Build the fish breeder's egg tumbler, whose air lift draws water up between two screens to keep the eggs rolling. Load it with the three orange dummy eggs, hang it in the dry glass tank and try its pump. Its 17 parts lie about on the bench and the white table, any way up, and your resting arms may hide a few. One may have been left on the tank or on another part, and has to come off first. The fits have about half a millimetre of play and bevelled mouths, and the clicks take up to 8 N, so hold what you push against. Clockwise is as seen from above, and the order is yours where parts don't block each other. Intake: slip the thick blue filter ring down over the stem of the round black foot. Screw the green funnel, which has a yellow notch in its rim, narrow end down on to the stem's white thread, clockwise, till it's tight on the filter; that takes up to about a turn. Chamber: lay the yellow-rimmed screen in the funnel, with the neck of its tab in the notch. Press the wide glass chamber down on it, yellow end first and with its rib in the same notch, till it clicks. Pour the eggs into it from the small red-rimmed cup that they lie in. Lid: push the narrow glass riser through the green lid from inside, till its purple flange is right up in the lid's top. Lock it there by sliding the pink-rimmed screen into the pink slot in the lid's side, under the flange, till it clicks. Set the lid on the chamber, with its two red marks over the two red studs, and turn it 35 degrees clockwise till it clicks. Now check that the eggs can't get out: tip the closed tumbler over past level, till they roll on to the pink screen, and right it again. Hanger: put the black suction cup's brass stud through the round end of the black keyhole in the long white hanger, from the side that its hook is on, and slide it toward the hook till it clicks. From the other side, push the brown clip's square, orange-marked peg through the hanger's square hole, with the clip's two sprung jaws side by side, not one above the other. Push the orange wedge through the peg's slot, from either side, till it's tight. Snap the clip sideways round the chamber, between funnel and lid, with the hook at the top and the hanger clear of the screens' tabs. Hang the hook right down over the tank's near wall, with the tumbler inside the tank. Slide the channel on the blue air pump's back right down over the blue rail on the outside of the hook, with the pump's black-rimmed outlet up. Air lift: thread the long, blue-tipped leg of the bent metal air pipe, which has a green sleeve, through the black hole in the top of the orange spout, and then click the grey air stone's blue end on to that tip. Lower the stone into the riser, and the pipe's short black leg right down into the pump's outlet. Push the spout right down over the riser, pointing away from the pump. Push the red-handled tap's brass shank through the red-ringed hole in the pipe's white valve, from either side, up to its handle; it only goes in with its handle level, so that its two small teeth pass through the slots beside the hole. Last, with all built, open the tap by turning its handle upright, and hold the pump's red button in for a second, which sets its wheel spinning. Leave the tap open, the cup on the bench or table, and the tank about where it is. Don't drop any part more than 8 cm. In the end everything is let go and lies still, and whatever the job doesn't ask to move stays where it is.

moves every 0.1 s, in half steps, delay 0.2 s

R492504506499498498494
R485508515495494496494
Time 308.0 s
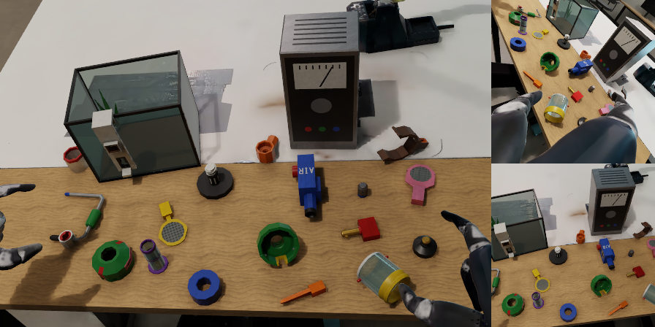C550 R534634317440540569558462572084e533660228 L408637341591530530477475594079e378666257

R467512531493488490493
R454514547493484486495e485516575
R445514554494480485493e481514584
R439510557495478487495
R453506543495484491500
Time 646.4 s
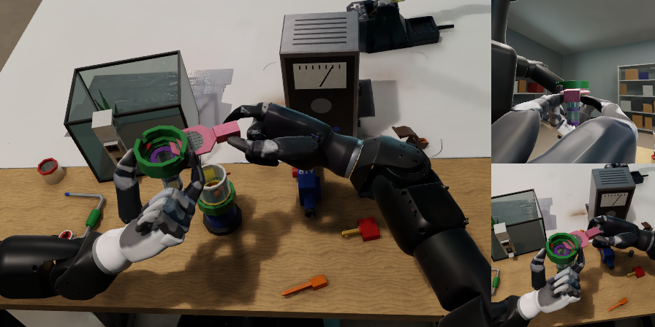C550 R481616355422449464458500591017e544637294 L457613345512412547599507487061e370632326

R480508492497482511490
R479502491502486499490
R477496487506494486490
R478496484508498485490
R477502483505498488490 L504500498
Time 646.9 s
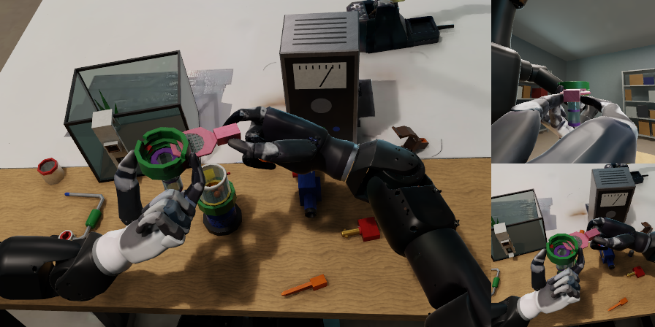C550 R481616355424447462455500589017e541638295 L456613345512413547599507488061e370632325

R476508484499494498490 L505502497
R476512484497494504490 L505504497
R476510484497492504490 L505504497
R476510484498492501490 L507504496e504492507
R477508483502492499490 L507504496
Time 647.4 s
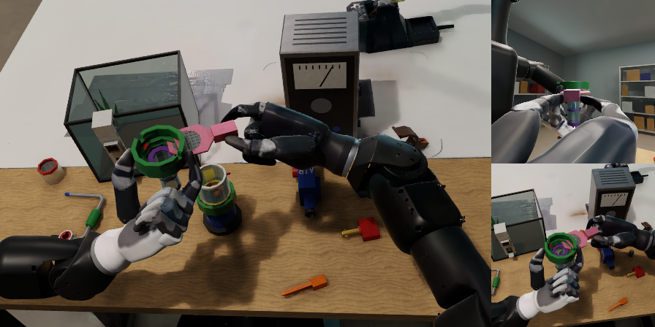C550 R480616355423448463457500590017e543637294 L456613345512412547599506488061e369632325

R477506483502492499490 L508500498
R478506484501492497490 L508502498
R478506484501492497490 L506500499
R478506484501492497490 L508500498
R478506484501492497490 L508500498
R478504484501492497490 L506500499
R478506484501492497490 L506500499
R478506484501492497490 L508500498
R478506484501492497490 L508502498
R478504484501492497490 L506502499
R479506486501492497490 L504500498
R482506487501490497490 L502500499500500500490
R485504490500488496490
R489504492499488494490
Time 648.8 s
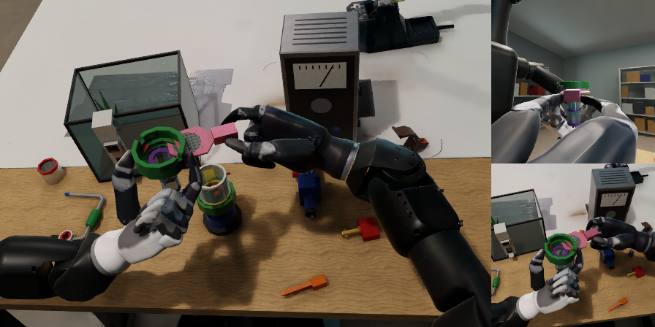C550 R480616355423447463457500590017e542638294 L456613345512412547599507488061e370631326

R492504493499488494490
R495506496499488494490
R496504493500496491490
R494502489502504490490
R492506489500502496490
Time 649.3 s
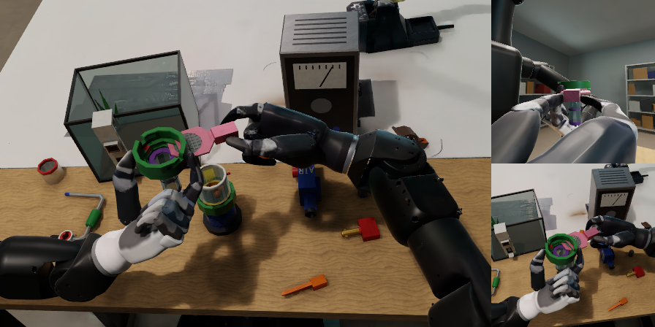C550 R480616355424450459452502588017e542636297 L456613345511413547599506488061e370631326

R488510490496496502490
R483510493495488507490
R481510494497482511490
R479504491501486497490
R478496489506494486490
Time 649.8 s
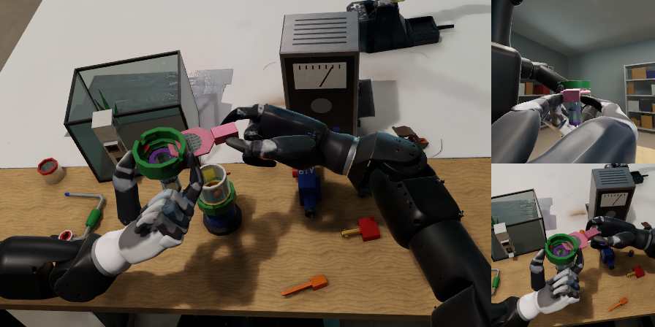C550 R480617356426447459451502587017e543635296 L456614345512413547599507488061e370631326

R478498484507498483490
R477502483505498488490
R476508484501496497490 L504504498
R476512484496494505490 L504506498
R476510484497492504490 L505506497
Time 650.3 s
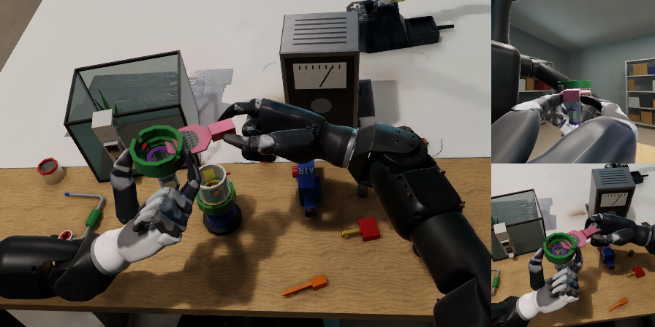C550 R480615356422452459452502588017e543634297 L456613345510412547599505488061e370631326

R476510484499492503490 L506506499
R476508484500492500490 L506504499
R476506484501492497490e497498504 L505504497
R476506484501492497490 L505504497
R477508483501492497490 L505504497
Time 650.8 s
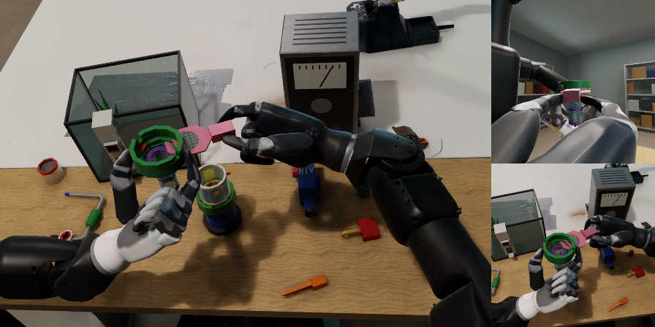C550 R480616356424449461453502588017e542635297 L455613345510412547599505488061e370631326

R478506484503492496490 L505504497
R477506483503492496490 L505504497
R477506483501492497490 L505504497
R478506484501492497490 L505504497
R478506484503492496490 L505504497
R477506483503492496490 L505504497
R477506483501492497490 L505504497
R479506486501490497490 L504502498
R482506487503490496490 L500500500500500500490
R485504490502488495490
R489504492502486495490
